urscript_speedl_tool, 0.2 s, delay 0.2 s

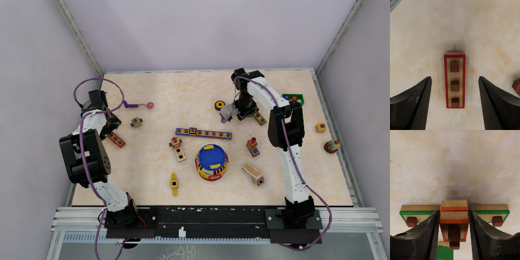R 213 924 621, 1 100 0, -51 0 86, 39. L -415 902 519, -38 87 32, 64 1 77, 61. Camera 959, -3 87 50, 100 4 0

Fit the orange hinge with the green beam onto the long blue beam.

speedl(in_tool([-0.002, 0.001, -0.001, 0.00, 0.00, 0.00]), a=5) # right
rq_move(159) # right
speedl(in_tool([-0.002, -0.001, 0.000, 0.01, -0.01, 0.00]), a=5) # left
rq_move(90) # left
